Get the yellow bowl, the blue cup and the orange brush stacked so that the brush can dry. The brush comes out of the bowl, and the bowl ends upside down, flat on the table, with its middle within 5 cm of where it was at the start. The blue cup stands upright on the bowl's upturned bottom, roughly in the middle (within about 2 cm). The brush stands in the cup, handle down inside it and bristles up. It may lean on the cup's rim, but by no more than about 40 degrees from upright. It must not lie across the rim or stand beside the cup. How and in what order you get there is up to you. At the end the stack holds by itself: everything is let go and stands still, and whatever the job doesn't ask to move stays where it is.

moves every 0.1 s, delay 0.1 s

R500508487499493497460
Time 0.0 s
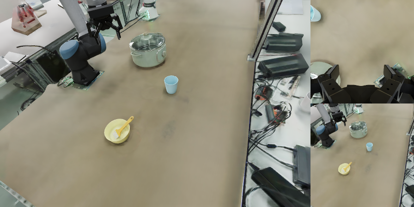C549 R437587422498600501408499460085

R500517475498485494460
R500530456497474489460
R499536448497468487467
R499542439496463485482
R499545438496462485492
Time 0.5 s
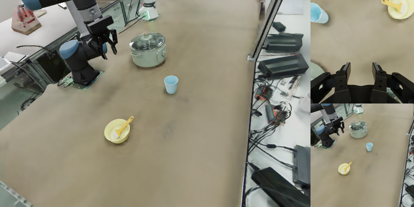C549 R437597406513599498427508432038

R499547437497461485500
R498547438497462486500
R498547437497462485500
R498548438497462485500
R499547438497461485500
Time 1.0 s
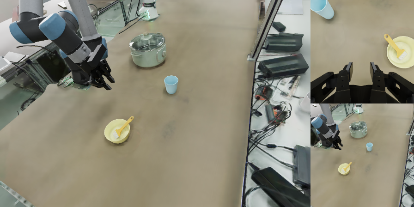C549 R437618373537593508489513401034

R499547438497461485500
R499545439497463485500
R498545441498464485500
R498537452498470488500
R499531461498475490500
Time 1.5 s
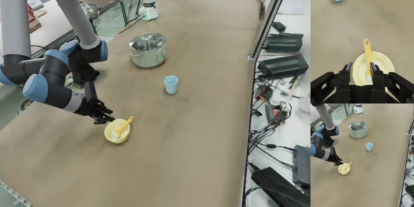C549 R437636348547585526543504410034

R499517481499487495500
R499510493501495498500
R499503502
R499503501
R499503501
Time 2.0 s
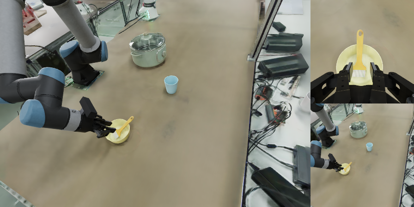C549 R437641341547582532557500418034

R499503502
R500502502
R500502501
hold
hold
hold
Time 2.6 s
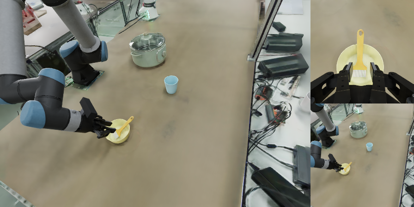C549 R437642341547582533557500418034

hold
R504507504500501500500
R507514508500502500500
R513524513500503500500
R516528515500503500500
R518528514
R516525512
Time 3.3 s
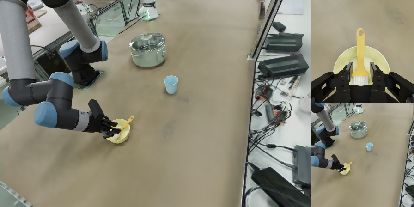C549 R441650345548582531554500416034

R512518508
R508513507
R504505503
R503502503
R502500501500500500466
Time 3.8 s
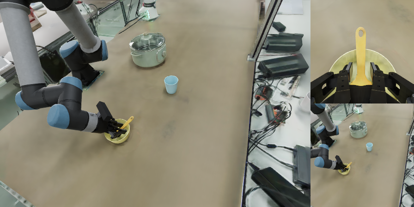C549 R445656348548582531553501416034

R502499501500500500466
R501499501500500500468
R501499501499500500484
R501499501499500500486
R501499500500500500486
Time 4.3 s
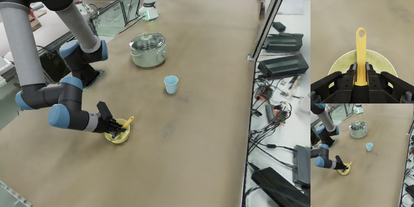C549 R445656348549582531553500415014

R501499501500500500486
hold
hold
R500500500
R500500500
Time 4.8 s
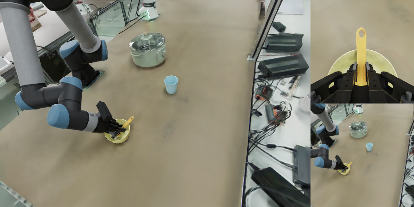C549 R445656348549582531553500415014

hold
hold
hold
R500491501501501501490
R501482501
R507471507502505507490
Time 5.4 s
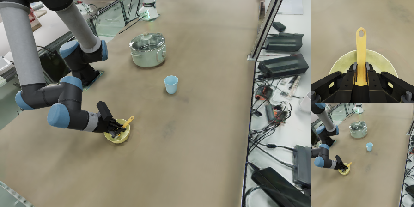C549 R445655348548582531553501415014

R513465513503509512490
R524463525506516522490
R531464532508520528490
R538467539510524533490
R539468540510525534490
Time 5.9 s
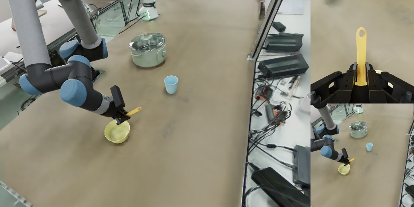C549 R455641360525591533525527407014

R541471543510526534490
R542473544510525535490
R542477545511525535490
R542480545511525535490
R542482546511526534490
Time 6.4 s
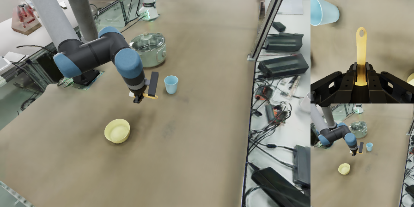C549 R473629381490588546468541415014

R542483546512526535490
R543484546512526535490
R544486547512525535490
R544489548511524534490
R543492547511524533490
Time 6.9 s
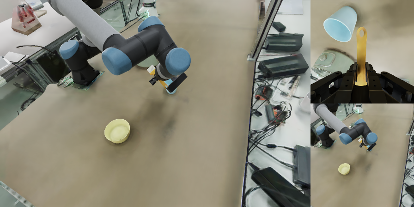C549 R491622401471568567423525441014

R537496539509520527490
R531498532508516522490
R517500517504508512490
R508501507502504505490
R501502500
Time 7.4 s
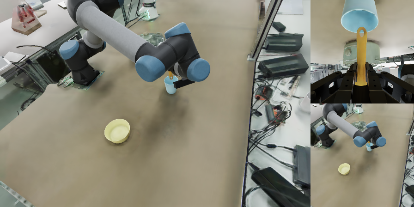C549 R504620415469548582406500465014

hold
hold
hold
R501509500
R501518500
R501531500
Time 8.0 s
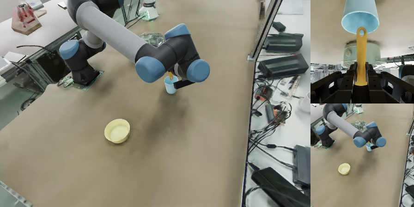C549 R504623415469548582406500465014

R501537501
R500538501
R500535501
R500525501
R500518501
